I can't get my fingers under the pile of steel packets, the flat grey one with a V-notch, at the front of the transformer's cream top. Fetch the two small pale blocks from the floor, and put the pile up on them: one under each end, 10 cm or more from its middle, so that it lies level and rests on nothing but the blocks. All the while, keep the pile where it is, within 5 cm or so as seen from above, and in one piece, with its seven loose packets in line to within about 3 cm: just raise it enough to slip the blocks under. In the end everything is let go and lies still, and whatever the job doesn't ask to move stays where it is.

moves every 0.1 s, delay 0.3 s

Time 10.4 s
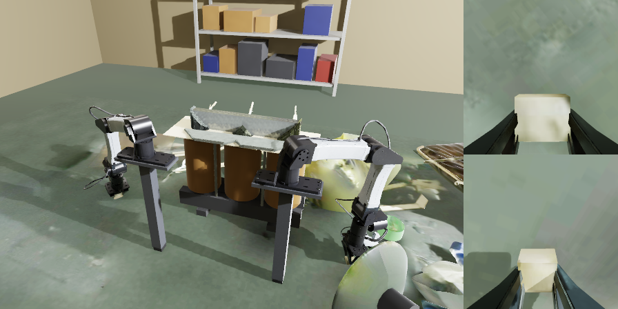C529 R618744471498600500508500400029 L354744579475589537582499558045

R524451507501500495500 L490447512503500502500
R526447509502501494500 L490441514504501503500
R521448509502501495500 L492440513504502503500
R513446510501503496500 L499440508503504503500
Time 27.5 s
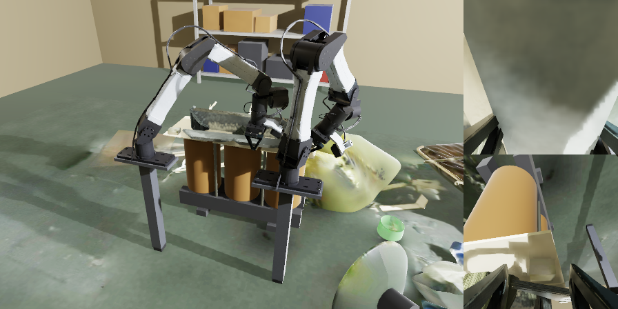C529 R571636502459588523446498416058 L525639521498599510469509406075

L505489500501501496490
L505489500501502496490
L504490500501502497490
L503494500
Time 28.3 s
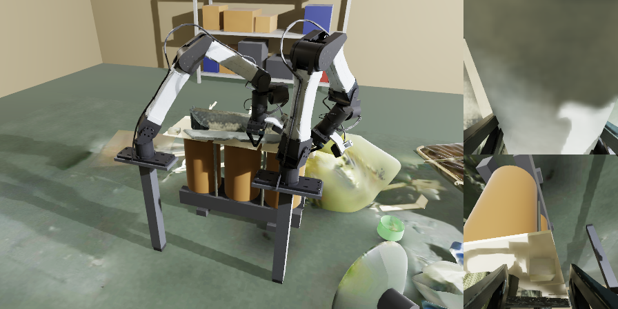C529 R571636502459588523446498416058 L526635521502599512471512405075

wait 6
R497502501503500499495
R495504501506500497495
R491506500507500496491
R485509497506501498491
R481509499505501500491
R477507501504501502491
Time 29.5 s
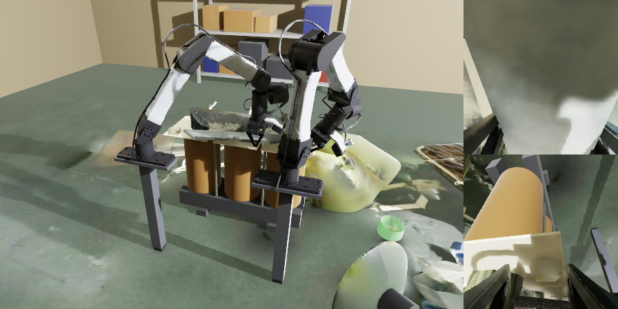C529 R572636503464589528446504416052 L526635521502599512471512405075

R473505504502501504491
R471504506501501505491
R470504507500502505491
R470504506499502505491
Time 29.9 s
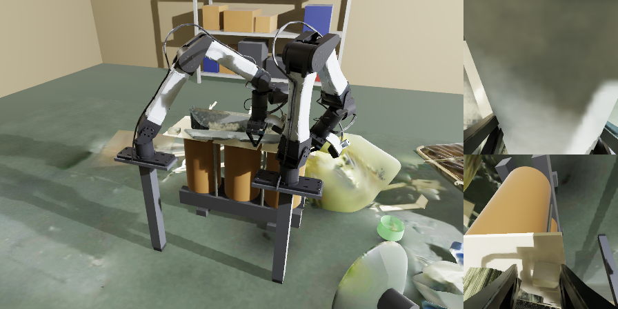C529 R569638504469589533447513416039 L526635521502599511469511406075

R470505506498503505491
R471505505498503505491
R473506503497504505491
R476506501497504504491
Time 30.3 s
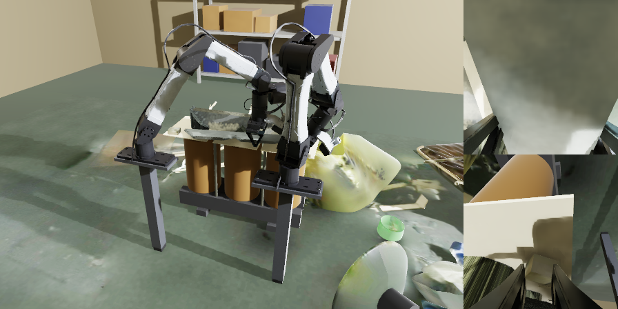C529 R563637508469589534449515415025 L526635521502599511469511406075

R482508496496503504495
R486508494496502504500
R496507487495501505500
R506506481494500505500
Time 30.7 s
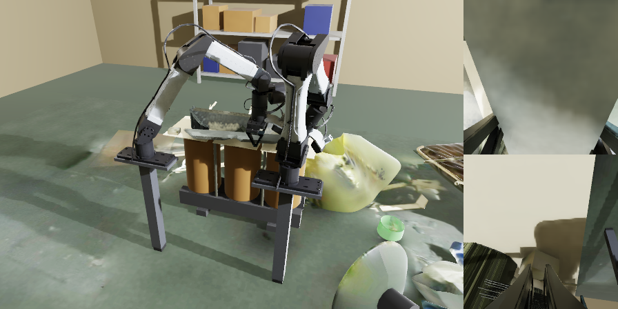C529 R557637512470588536447516416013 L526635522502599512469512406075

R517502476492499504500 L500501499
R528497477492499501500 L500501498
R530487485495497499522 L499502496
R529481487496497498522 L498502495500501500490
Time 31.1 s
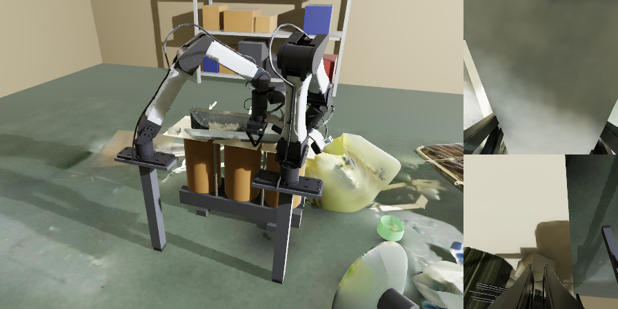C529 R558637508468589531445509417012 L526635522502599512469512406075

R526479488495496498528 L498503495
R525479489495497497518 L497504494
R521484491496497497517 L496506495501501500490
R517490492496498498509 L494509495
